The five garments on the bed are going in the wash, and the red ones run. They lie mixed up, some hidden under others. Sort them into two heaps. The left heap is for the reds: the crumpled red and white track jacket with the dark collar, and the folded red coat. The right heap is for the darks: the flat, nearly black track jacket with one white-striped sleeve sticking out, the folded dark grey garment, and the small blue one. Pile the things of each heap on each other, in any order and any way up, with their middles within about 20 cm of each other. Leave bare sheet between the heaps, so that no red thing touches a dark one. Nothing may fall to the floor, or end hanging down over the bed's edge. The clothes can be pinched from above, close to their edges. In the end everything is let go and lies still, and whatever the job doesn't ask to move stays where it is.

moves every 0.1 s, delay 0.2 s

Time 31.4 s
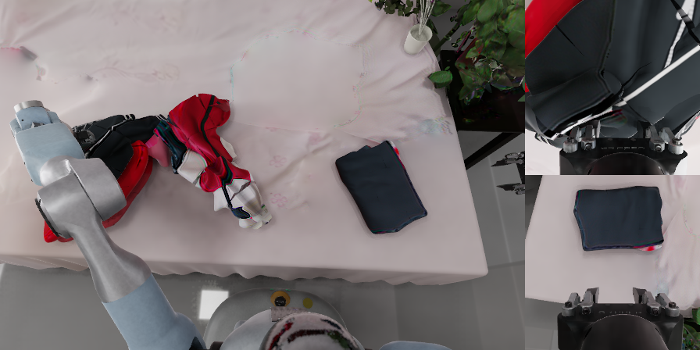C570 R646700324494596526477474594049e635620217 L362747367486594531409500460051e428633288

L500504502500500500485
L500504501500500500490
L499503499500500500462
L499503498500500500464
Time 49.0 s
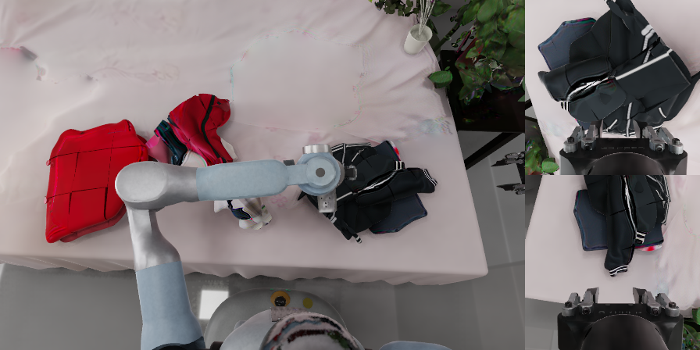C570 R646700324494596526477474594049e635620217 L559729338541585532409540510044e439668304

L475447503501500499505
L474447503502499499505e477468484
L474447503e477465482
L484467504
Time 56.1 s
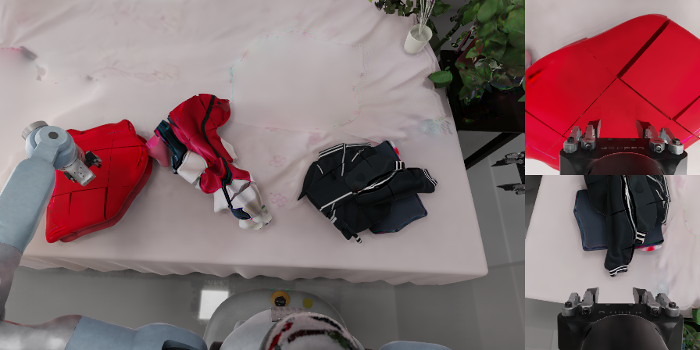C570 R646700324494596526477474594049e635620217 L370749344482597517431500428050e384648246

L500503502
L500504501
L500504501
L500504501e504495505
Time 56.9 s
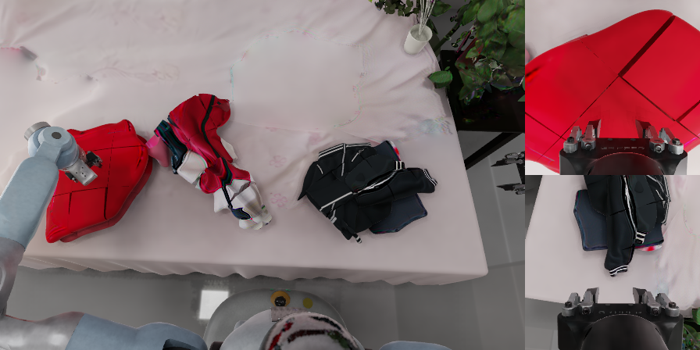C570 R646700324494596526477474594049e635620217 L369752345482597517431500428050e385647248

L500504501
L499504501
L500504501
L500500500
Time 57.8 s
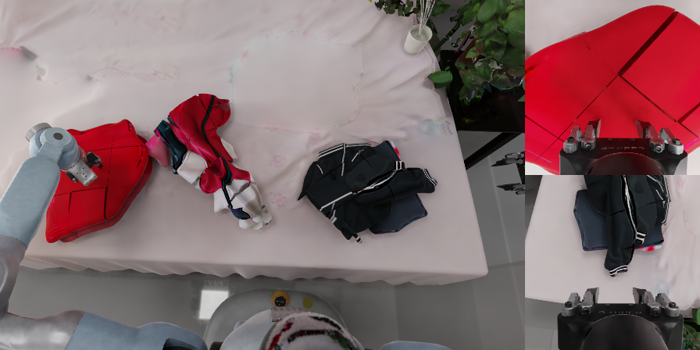C570 R646700324494596526477474594049e635620217 L368753345482597517431500428051e386647249

L500504500500500500489
L500504499500500500461
L500504498499500500463
L500504497499500500476
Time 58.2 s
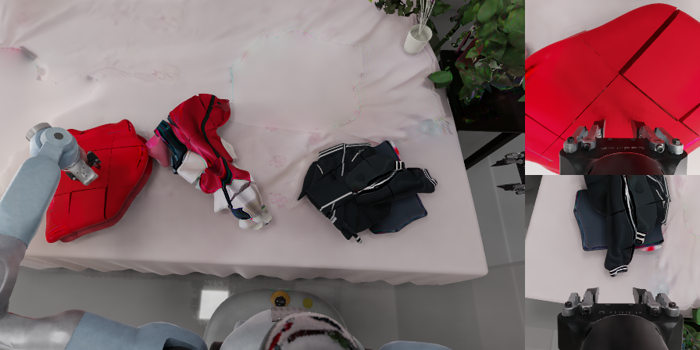C570 R646700324494596526477474594049e635620217 L368753346482597518431501428025e386647249

L499503497499500500491
L499503497499500500491
L499503497499500500491
L499503497
L499503497
L499502497
L499503497
L499503497
L499502497
L499502497
L499503497
L499492497
L500482497
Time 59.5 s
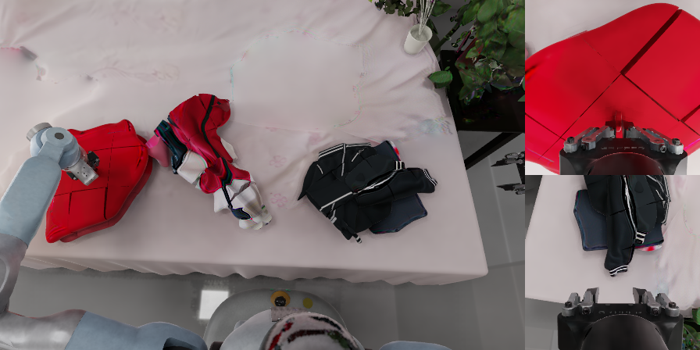C570 R646700324494596526477474594049e635620217 L369754346482597518431500428010e386647249

L501467501
L502458503502501499491
L504450508505501499491
L507446512506500500491
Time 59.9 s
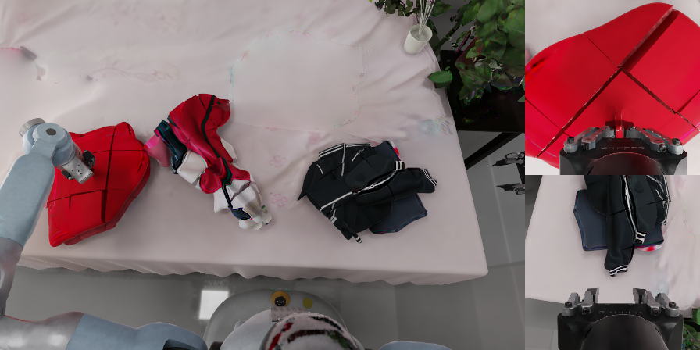C570 R646700324494596526477474594049e635620217 L369743344483597516431500428010e386644246

L513449511506500500491
L518450512506501500491
L523453512506501500491
L526453513506501500491
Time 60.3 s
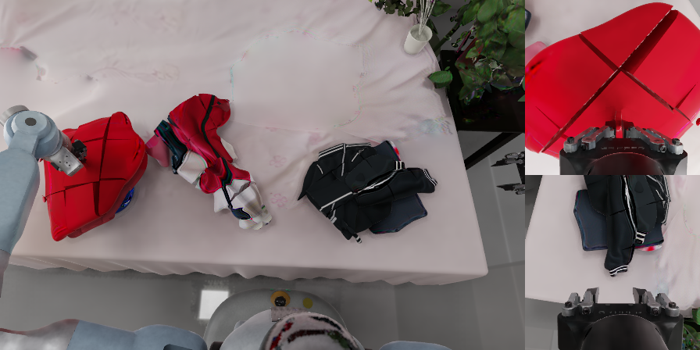C570 R646700324494596526477474594049e635620217 L373728345484597520431503428010e386641242

L529455514507501500491
L531456514507501500491
L533458512506501500491
L532458513506501500491
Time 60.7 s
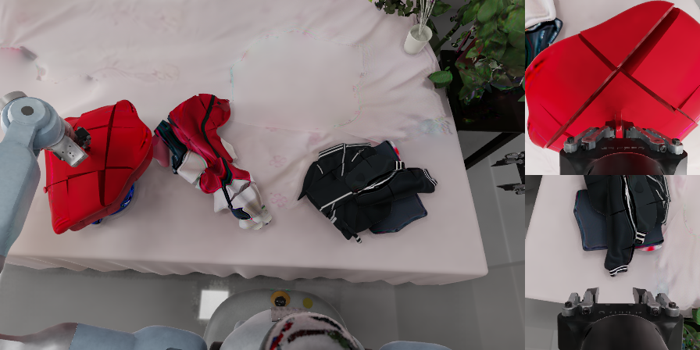C570 R646700324494596526477474594049e635620217 L383714349484596525431508428010e389635240

L532458512506501500491
L532457512506501500491e518474499
L520470509505501500491e513481499
L505484506503500501491
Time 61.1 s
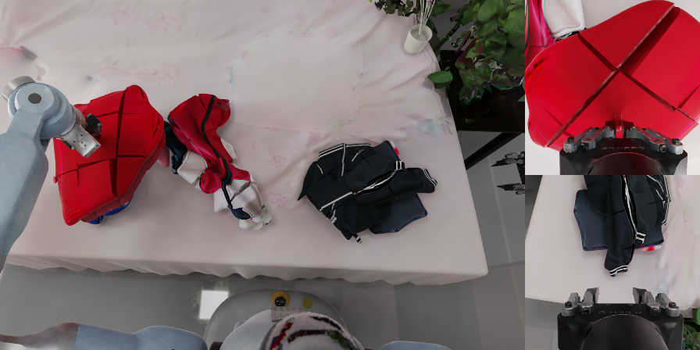C570 R646700324494596526477474594049e635620217 L396701352486594530430512429010e393629241

L499493503
L501492504
L500491505
L500491504
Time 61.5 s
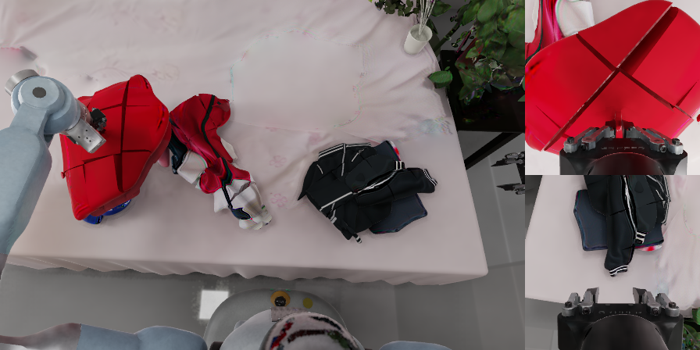C570 R646700324494596526477474594049e635620217 L397699353485594531430512429010e395625241

L501492504
L501494503
L501496502
L500498501
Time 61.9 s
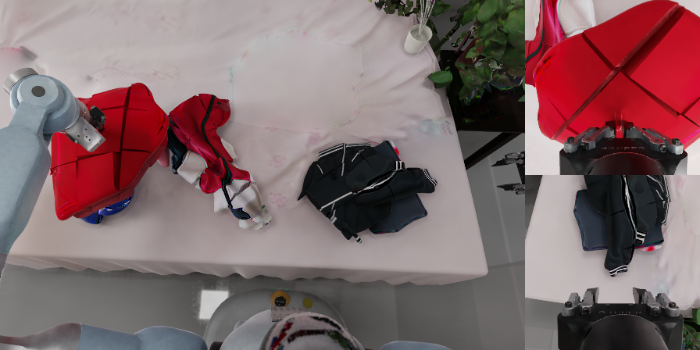C570 R646700324494596526477474594049e635620217 L397698353485593532430513430010e395625240

hold
hold
hold
hold
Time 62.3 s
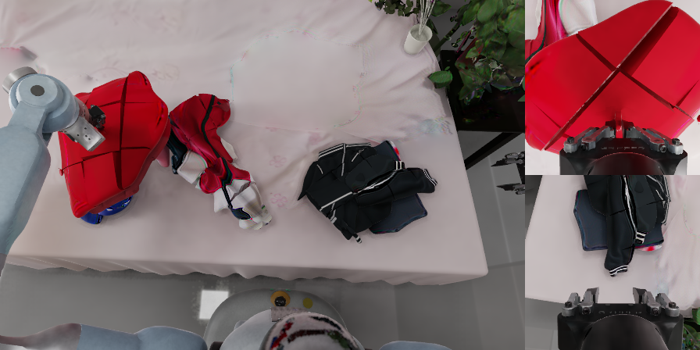C570 R646700324494596526477474594049e635620217 L397697354485593532430513430010e395625240

hold
L506501501500501500491
L512502502500502500491
L516504502500503500491
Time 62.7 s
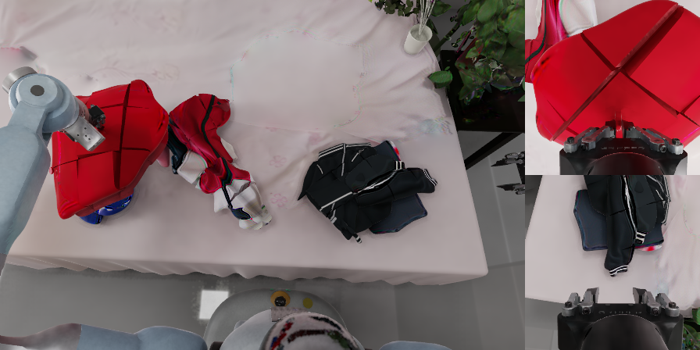C570 R646700324494596526477474594049e635620217 L398697354485593533430513430010e396625241

L516507501499503500491
L516507501499503500491
L516506501
L516506501500502500491
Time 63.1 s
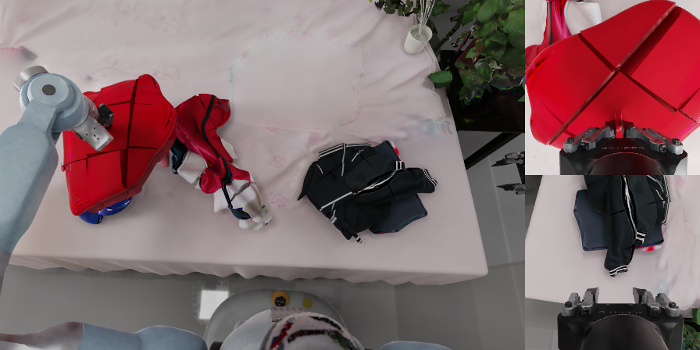C570 R646700324494596526477474594049e635620217 L404698355486593534427513432010e397624242

L510505500
L510505499499502500491
L512506500499502500491
L516506501499503500491
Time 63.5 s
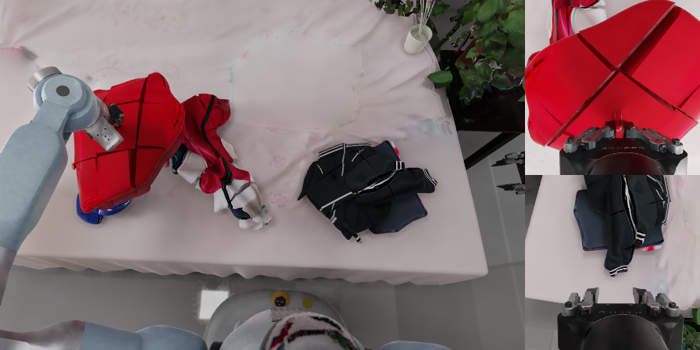C570 R646700324494596526477474594049e635620217 L408699356487593534426514434010e398623243

L516506501499503500491
L516506501500503499491
L516506501
L515507501499502500491
